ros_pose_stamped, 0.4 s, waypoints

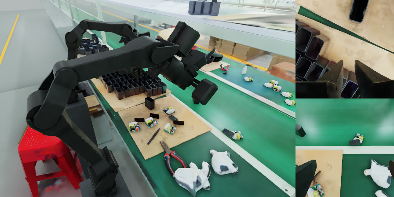R 353 -305 280, 75 0 -66, -1 -100 -1, 86. L 336 96 162, 15 -9 -98, -91 -40 -11, 14. Camera -23 -642 568, 41 72 -56, 87 -50 -1
right_pose: {position: {x: 0.3533, y: -0.3046, z: 0.2804}, orientation: {x: -0.910, y: 0.005, z: -0.414, w: 0.005}}
right_gripper: {position: 0.0860}
left_pose: {position: {x: 0.3358, y: 0.0957, z: 0.1621}, orientation: {x: -0.833, y: 0.546, z: -0.089, w: 0.006}}
left_gripper: {position: 0.0138}

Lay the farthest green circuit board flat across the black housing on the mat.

right_pose: {position: {x: 0.3532, y: -0.3046, z: 0.2803}, orientation: {x: -0.910, y: 0.005, z: -0.414, w: 0.005}}
left_pose: {position: {x: 0.3296, y: 0.1523, z: 0.2109}, orientation: {x: -0.872, y: 0.467, z: -0.149, w: 0.003}}
left_gripper: {position: 0.0150}
